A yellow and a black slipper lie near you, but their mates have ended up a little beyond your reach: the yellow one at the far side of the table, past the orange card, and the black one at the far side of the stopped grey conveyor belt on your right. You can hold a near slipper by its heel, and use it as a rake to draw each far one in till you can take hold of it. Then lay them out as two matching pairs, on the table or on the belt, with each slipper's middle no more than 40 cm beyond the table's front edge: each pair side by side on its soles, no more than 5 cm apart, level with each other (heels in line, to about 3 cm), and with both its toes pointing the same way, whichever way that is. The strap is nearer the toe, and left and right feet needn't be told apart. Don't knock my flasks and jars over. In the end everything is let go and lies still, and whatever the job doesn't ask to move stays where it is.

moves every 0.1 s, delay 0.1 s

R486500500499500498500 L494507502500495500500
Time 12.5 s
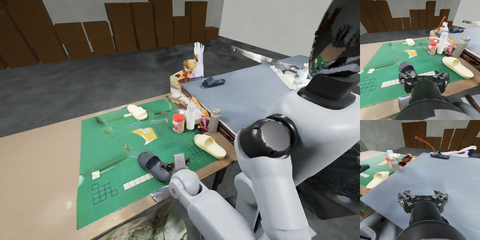C540 R666671471437558551564502576102e707637344 L490668373481560578597501523102e562618244

R473500501497501496500 L487514504499489500500
R449498501496500494500 L482523506499484498500e499516509
R435497502495499492500 L479527508499481498500e496521513
R427495498495498492500e586405561 L479531508498480498500
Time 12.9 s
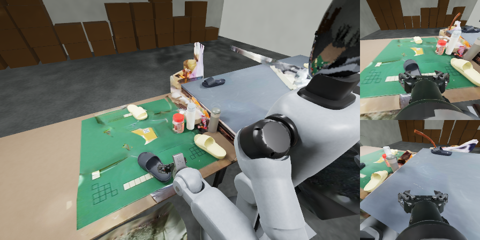C540 R654671473443565551567502574102e710635349 L483675374466561572591502541102e563624248

R429506488491498489500e582386596 L479529510499479498500
R423512478488499487500e555388628 L479528510500480498500e502535530
R418514470487499485500e522404650 L480527510500481498500e494529527
R417516459486499484500e482378680 L486522506499487498500
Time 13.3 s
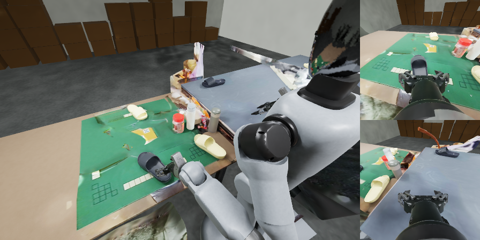C540 R630668475448571547569501573102e731605377 L473686377448563557574501567102e565638259

R422515453486499482500e423338699 L492514506500492498500
R428519444485500480500e381352681 L496507502500496499500e488501500
R441521443486502477500e355383647 L500503502e483494490
R443521440488502477500e347424610
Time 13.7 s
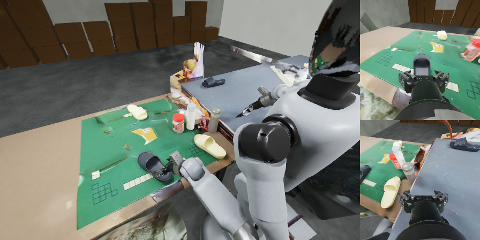C540 R603669463456582536569506572102e716570427 L470691379443564551566499575102e562643263

R438516437490500482500e356463576
R442518438491498488500e381495546 Le482491489
R452520446492498492500 Le476488486
R465527450493499493500
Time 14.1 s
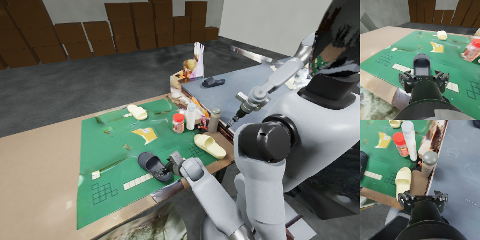C540 R582676440477595523572500570102e667554456 L470691379443564551566499575102e557640260

R471531449494500494500
R479533450495500495500e447548507 Le481490491
R482531453495500496500e458553503 Le475486488
R488523464495501497500
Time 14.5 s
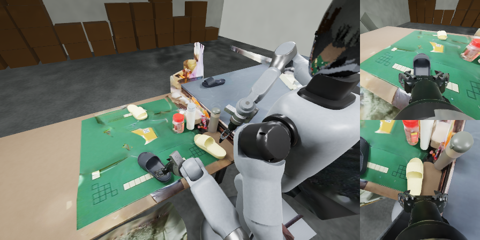C540 R572688421485598516572499570102e641566461 L470691379443564551566499575102e551637257

R491514478497500498500
R495506492 Le487492495
R498502497e501511500 Le487492495
Re503509501
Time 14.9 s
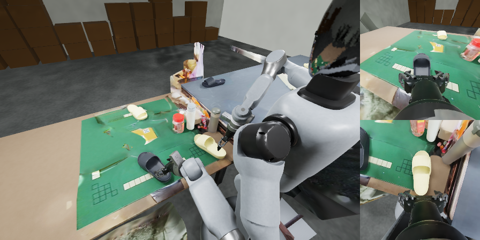C540 R569693413488599512572500570102e634575460 L470691379443564551567499575102e546634255

hold
hold
hold
R496510504 L501510499
R492519507 L501520499
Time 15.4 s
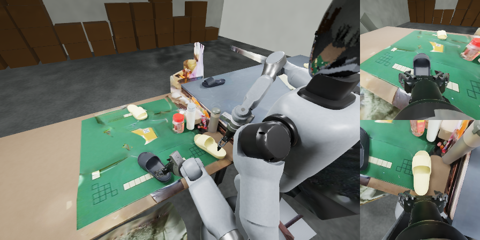C540 R568694413488599512572501569102e634578460 L470692379443564551567500575102e544634255

R492528507 L502529498e489498500
R493532507 L501531499e487499501
R496530506 L500529498
R498527504 L500526499499499500500
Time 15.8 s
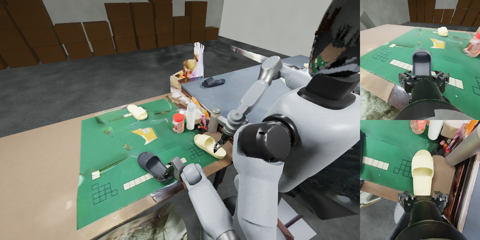C540 R564704416487598512572501569102e631583460 L470703378443564551567499575102e542633255

R499520502 L500518500
R500514501 L500512501
R500507500500500500495 L499505501500500500495e496500500
R501503499500500500495 L500501501501500500495e496499500
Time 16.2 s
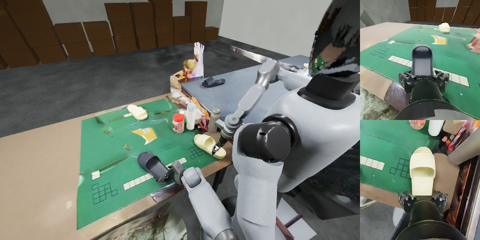C540 R564711417488598512572501569102e630587459 L470709378443565550566500575102e542635256

R501501499500500500495 L499499501500500501495
R501501499500500500495 L500500500500500500495
R501501499500500500495 L500500501500501500495
R501501499500500500495 L500499501500501500495
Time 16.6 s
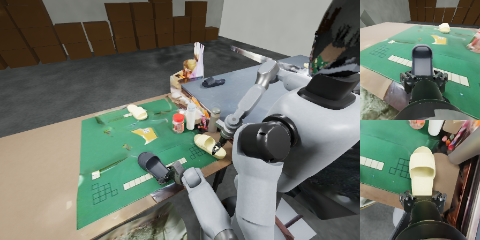C540 R564711417488598512573500569095e630588459 L471710378443565550566500575095e541635256

R501501499500500500495 L499499500500500500495
R501501499500500500495 L499499500500500500495
R501501499500500499495 L499499501500500500495
R501501498500500499495 L499499501500500500495
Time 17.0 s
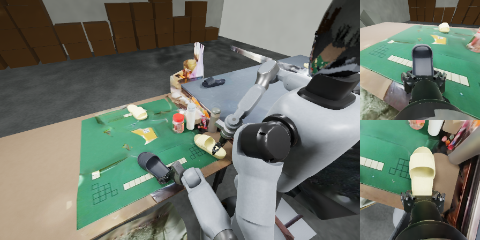C540 R564711417488598513573500569089e630588459 L471710378443565550566500575089e541635256

R501501499500500500495 L499499501500500500495
R501500499500500500495 L499498501501500501495
R501500500500500500495 L499498501501500501508
R501500500500500500495
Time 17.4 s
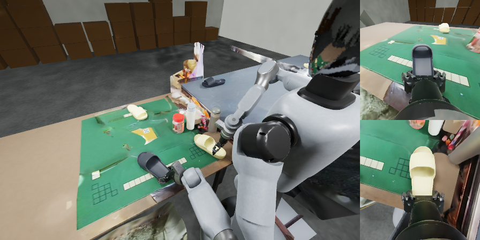C540 R564711417488598513573500569084e629588459 L470710378443564551566500575087e541635256

R501500500500500500495
R501500500500500500508
hold
hold
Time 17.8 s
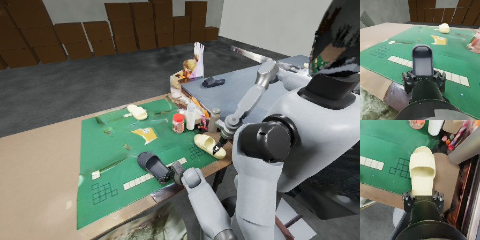C540 R564711417488598513573500569082e629588459 L470709378442564551566500575087e541634256

R499491501502500502500 L499491502502502502500
R497482503504500503500 L498482503504503504500
R494468506507499506500 L495470505505505506500
R489457509509499509500 L494463507507507508500
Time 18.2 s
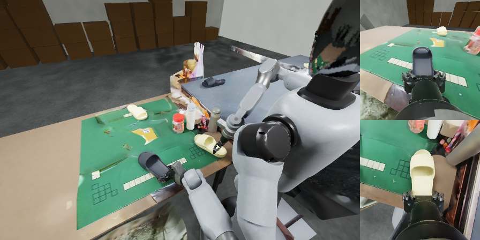C540 R564707418485597517573499568082e630585459 L470705379442560555569500573087e541632254

R488453509509499510500 L494461508508507509500
R487453509509499510500 L495463506508507508500
R486454510510500511500e500473499 L494463507508508507500
R484454511511500511500 L493464507507508507500
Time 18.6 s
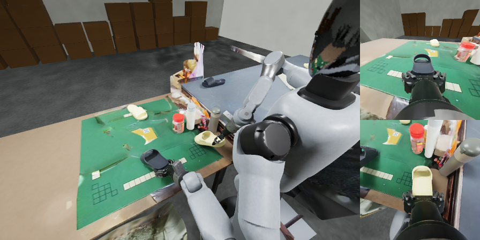C540 R559689423472591530573500568083e632575460 L469690382443547567576499565087e539624249

R486459511511499510500 L494473506506506505500e500491495
R485462510510498510500 L496482504504504504500e502496497
R490473507507499507500 L497492501502502502500
R494483505504500504500 L498498500
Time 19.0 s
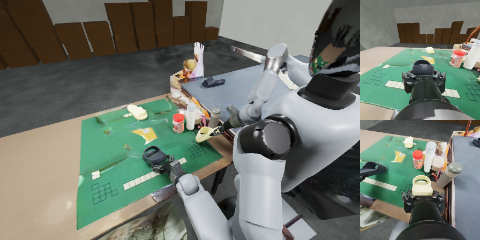C540 R554673428460581543573500569083e631567459 L467681384446538575581500559087e538620246

R496492502 L498499500
R497496501 L498498500
R497497500 L498498500
R497497500
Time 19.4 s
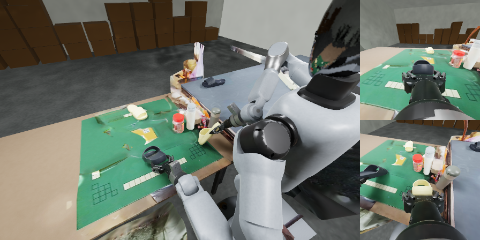C540 R553671429458579544573500569083e631565459 L467681384446537575581500558087e538620246

R497497500
R497497500
R497498500
R498499500
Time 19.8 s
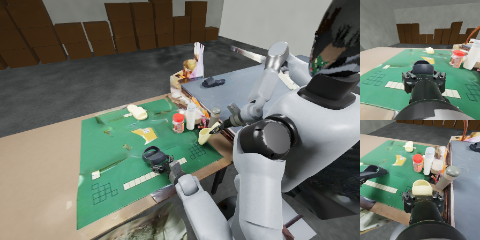C540 R553671429458579544573500569082e631565459 L467680384446537575581500558087e538620246

hold
hold
R496499503500500500490 L498500504500500500490
R493499507 L495500507
R493474511501501502460 L492497519500499500460
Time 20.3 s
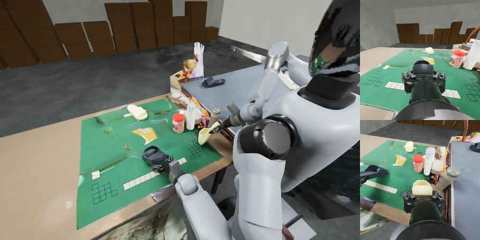C540 R552670429458579544572500569080e631563459 L466680385446537576581500558085e537621247

R496450514503503503460 L491494528500499500460
R497435513504504504460 L492490536501501500460
R500433510503503504460 L492488537501501501460
R500432510504503504490 L492487538501500501460
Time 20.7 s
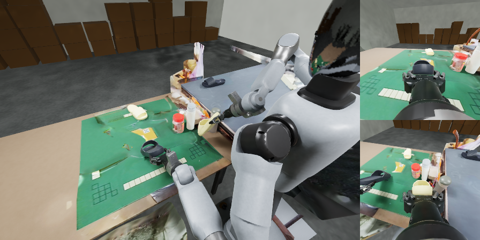C540 R551651434458576549576500565079e638553457 L463678396446538575581500558083e531628254

R500432511504504504490e525458486 L493488538
R503433516505504505490e531460484 L493487539
R506433524506505505490 L493488538e487525534
R515446535507507505490 L493488538e488524535
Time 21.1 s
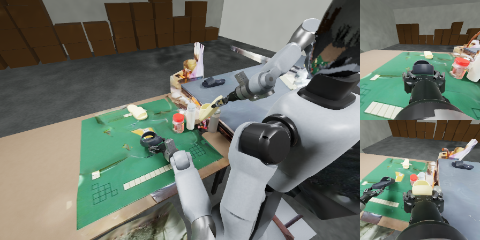C540 R553625440458572556579500561079e650539453 L460673411446537575581500558083e523638266

R519454545508509507490 L492488538
R527471552508510506490 L492487538
R531483556509510505490e544495487 L492488538
R534494558508510504490e541497487 L492489538
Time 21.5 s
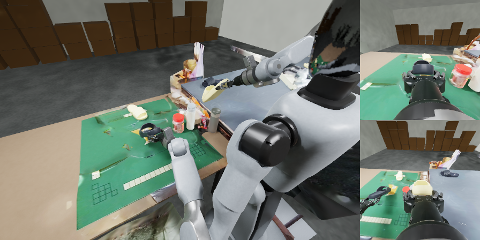C540 R561608458459560569586501551079e668536449 L456668427446537575581500558083e517646280

R534496560508509504490 L492489538501500501490e480506536
R534504560506509503490 L493489538e479503535
R533509560506508502490e530511493 L492489538
R532515560505507502490e526512494 L492489538
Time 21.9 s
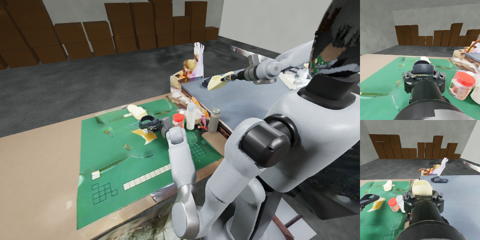C540 R574607482464549580591500541079e683539445 L453663442445536576581501558083e510649296

R532517560504507502490 L492489538
R531522560503506501490 L490491538501500500490e482495536
R530527559502505501490 L488491537e479491535
R531529560502505500490 L485493535
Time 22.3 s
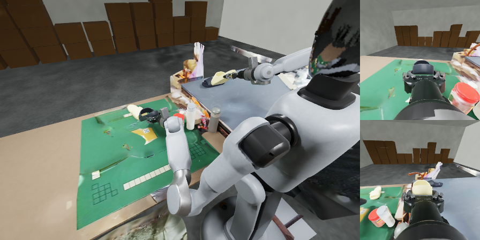C540 R584612506468542585594500535079e691545444 L450659458446535576582500558083e505649311

R530528560502505500490 L484494536
R530527560502505501490 L484496537
R530527560503505501490 L482497536e487488535
R527525562502505500490 L479498534e486485533
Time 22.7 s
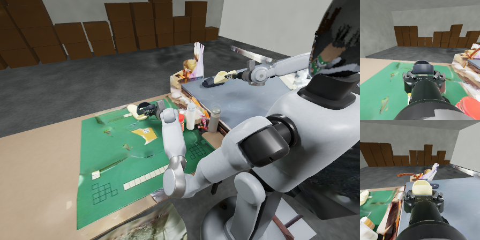C540 R594622530471538588595501531079e694552445 L444656472446535576581500558083e500646326

R523523563502504500490 L477499533
R513516566502503500490e482517515 L476501533
R507513568502503500490e476518517 L477502533
R497505569502502500490 L475502532
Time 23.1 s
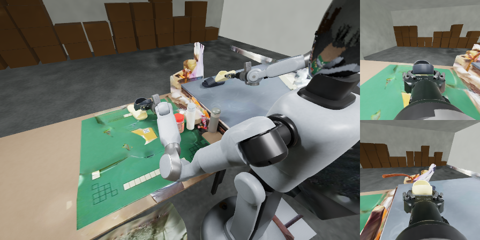C540 R601631555475536590596500527079e688558450 L435655486446535577582500558083e497641340

R492502568 L475502531
R488498568 L476504531
R487497568 L476506530
R488500566500502500490 L479513525497499499490
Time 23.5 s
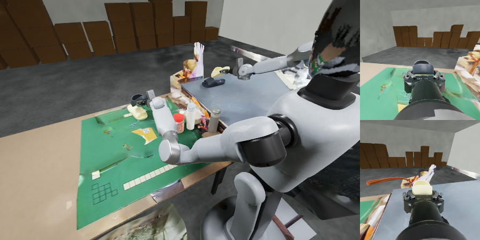C540 R595633581475536590596500527079e672564457 L425655500446535577582499558083e496633355

R490502564 L482520521495499498490
R495507546499502500490 L488520513494499497490
R501512530498502499490 L493518505494499496490
R502511518498501499490 L497512502495500497490
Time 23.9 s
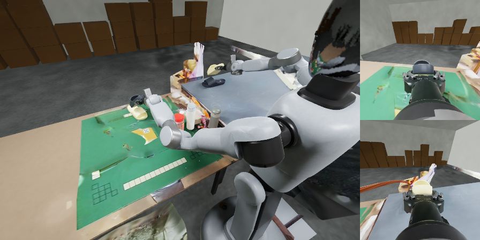C540 R590636601476538589596500526079e653574462 L420662507447541574581500558083e497625367

R501507512498501500490 L499507503497500498490
R502502507 L501503503
R502499503 L502503502
L502501501
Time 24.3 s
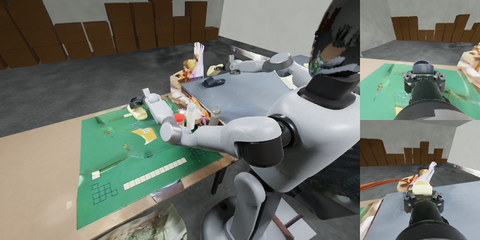C540 R590638605477540588597500526079e646579462 L419664507448545572581500559083e497623370

L502501501
L502501501
L502501501
L502500501
L502500501
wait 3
R501505494496500498490 L510498489495500496490
R503510488491500497490 L518495477490500493490
R506503477490500497490 L521488473491501493490
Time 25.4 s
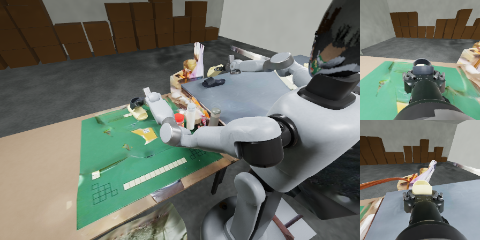C540 R591640604477544587597500525079e648577462 L422665504450552569581500559083e496623368

R509499467489500497490 L522487473492501493490
R509498460489499497490 L524489471493501494490
R507499459489499497490 L523491466491501497490e457461464
R508501457490499497490 L526494465493501499490e471475465
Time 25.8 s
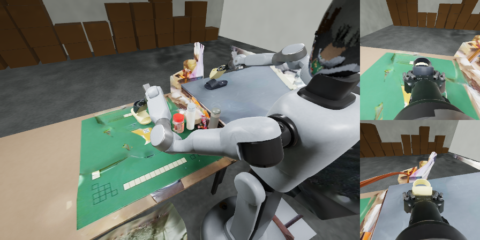C540 R595638592480557580597501524079e659566461 L430662491456565562580498559082e486619356

R509500455491499497490 L529496466496502500490
R510502453492499497490 L532498465498502499490
R510502452493499497490 L533498464498501498490
R511504449494499498490 L532497465498501498490e488491466
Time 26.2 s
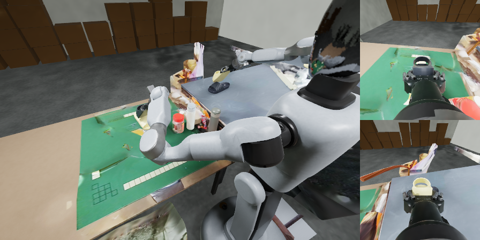C540 R599637575482566573597501524079e672558457 L441662475458570557581500559082e478615341

R512505447495499498490 L532497465e487485466
R512506446495499498490 L529497463498502500490
R511506446495498499490 L532499464498502499490
R512505446496498499490e535503484 L532499464498501498490
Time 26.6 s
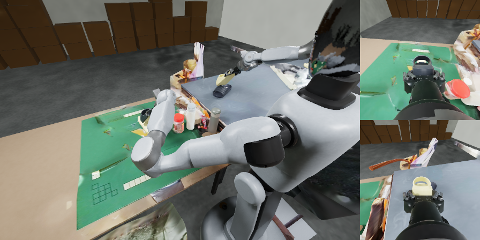C540 R604636555483571569597500524079e685554451 L452661460459573555581500559081e474611327

R513505447496499498490 L532499463e494484471
R510504447496499499490 L531498464499501499490e494481471
R509503447496499499490 L531499463498501499490
R511501448496499499490 L530494465498501498490
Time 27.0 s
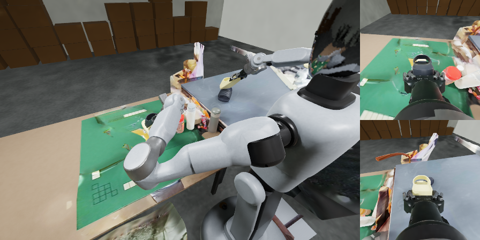C540 R609637535484574565597500524079e698555444 L464661444461575554581500559081e472606316

R512498449496499499490 L528489467498501498490
R506477472497499499490 L513469486
R499457496 L501453502
R497457509 L493456509
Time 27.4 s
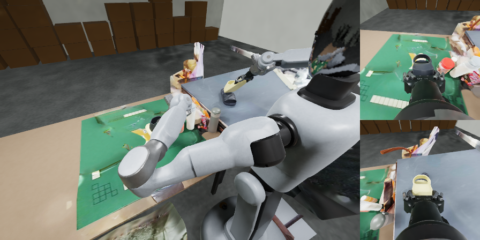C540 R613632519484578561597500525078e706556438 L473655433464578551581500558081e471601309

R498470509 L496472507
R500489503 L499489503e497489504
R500495502 L497493503e497490502
L497498500
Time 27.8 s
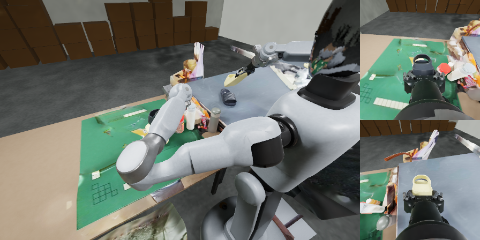C540 R612622521484577562597501525078e706553437 L472645436463577552582500558080e470598311

L498499500
L498498501
L498498501
L498498501
L498498501
L498498501
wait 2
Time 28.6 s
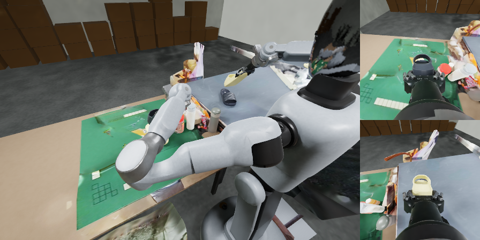C540 R612622521484577562597500525078e706553437 L471645436463577552581500558080e469597312

hold
L508492508501504501490
L516484516502508502490
L529472528504515502490
L537464535505519503490e497491519
L543462536507520503490e496483518
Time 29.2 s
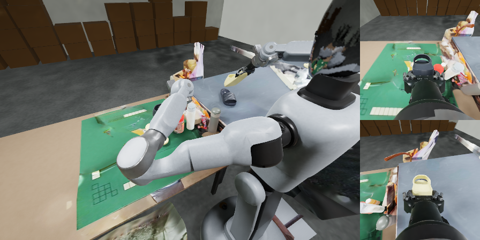C540 R612622522484577562597500525078e706553437 L480637444470574560590500545080e469596315

L546467534506521503490
L551474529506522502490
L553477527507523502490
L556485521506523501490
